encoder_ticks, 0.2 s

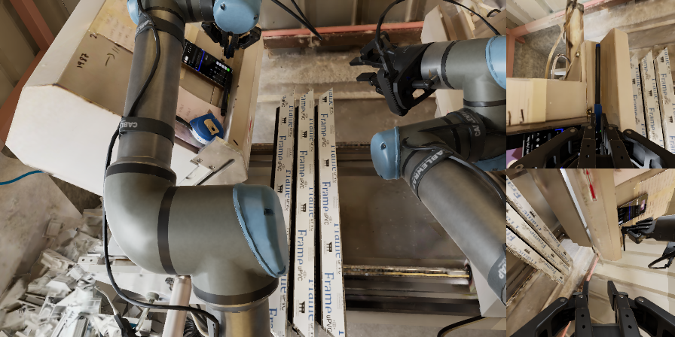R joints -74 -99 -98 -15 114 -110, 681 -75 521, 61 62 -49, 28 40 87, 32. L joints -88 -127 -36 -92 106 9, 801 213 496, 26 26 -93, -5 -96 -29, 11. Camera 3 9 1060, 61 16 -78, 9 -99 -13
1210,920,931,1872,3340,798,32,1046,600,1639,1006,3251,2147,11

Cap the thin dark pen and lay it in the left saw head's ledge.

1210,920,931,1872,3340,798,32,1046,595,1639,1013,3255,2149,0
